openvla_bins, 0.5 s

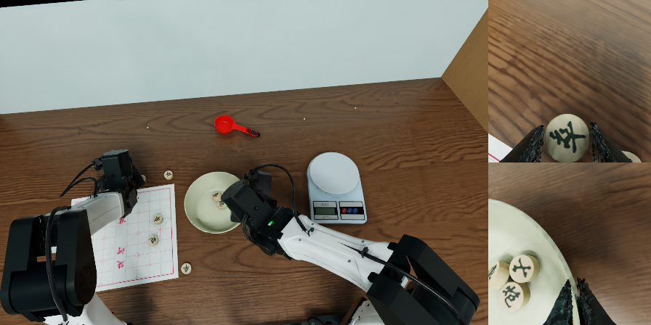R 10 95 769, -15 -19 97, 97 14 18, 6. L -360 43 861, -42 -16 89, 80 -53 28, 25. Camera 813, -2 -50 -87

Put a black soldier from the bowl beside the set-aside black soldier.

128 128 128 128 128 128 0 128 131 134 128 128 128 63
